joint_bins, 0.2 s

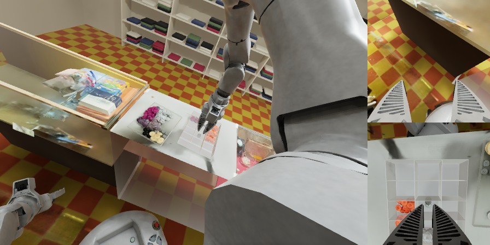R joints 70 -1 136 -102 24 39 -23, 371 -483 45, 0 0 -100, 77 64 0, 21. L joints 68 0 1 -101 1 54 0, 438 223 -247, 49 0 -87, -2 -100 -1, 119. Base. Head -34 51. Camera 60 -12 586, 50 -52 -70, -48 -83 27

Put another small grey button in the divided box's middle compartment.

128 128 128 128 128 128 128 64 128 128 128 128 128 128 128 252 128 128 128 128 128
